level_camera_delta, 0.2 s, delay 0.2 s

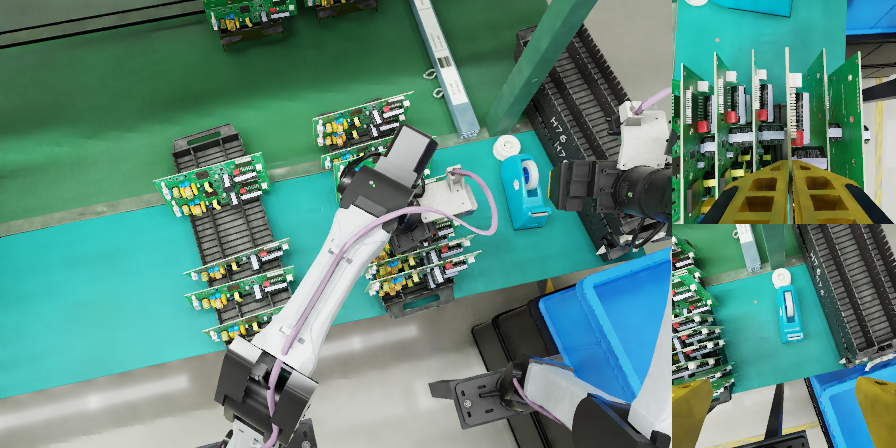R 354 631 262, -1 88 47, 100 0 1, 94. L 135 764 245, 46 88 10, 28 -4 -96, 2. Camera 939, 0 95 31, 100 0 0

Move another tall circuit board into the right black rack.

R500500500500500500501 L499500498505500499498
